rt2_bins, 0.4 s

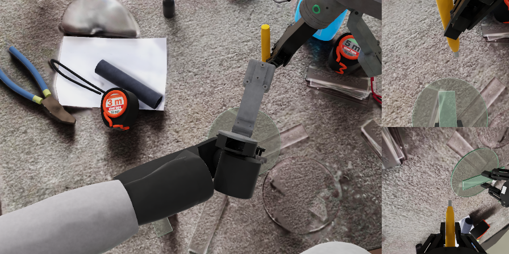R 428 -239 115, 5 46 -89, -54 76 36, 15. L 337 -136 28, 25 -27 -93, -71 -71 1, 29. Camera 126 80 1050, 27 -14 -95, -47 -88 0

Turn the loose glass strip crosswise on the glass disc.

0 128 128 128 128 128 128 255 126 126 128 129 128 73 201
